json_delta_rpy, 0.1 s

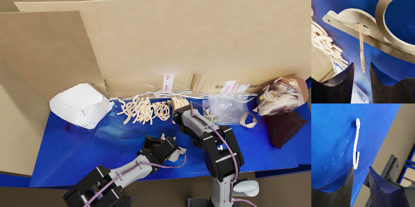R 242 -219 43, -18 -78 -60, -41 -49 77, 22. L 286 64 27, 62 0 -79, -77 17 -61, 23. Camera 55 35 921, 42 0 -91, 3 -100 1

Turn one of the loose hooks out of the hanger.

{"right": {"position": {"x": 2.2, "y": 6.1, "z": 14.0}, "rotation": {"roll": -0.2, "pitch": 0.0, "yaw": 0.5}, "grip": 0.26}, "left": {"position": {"x": 0.5, "y": -0.2, "z": -0.3}, "rotation": {"roll": -0.1, "pitch": -0.1, "yaw": 0.0}, "grip": 0.25}}
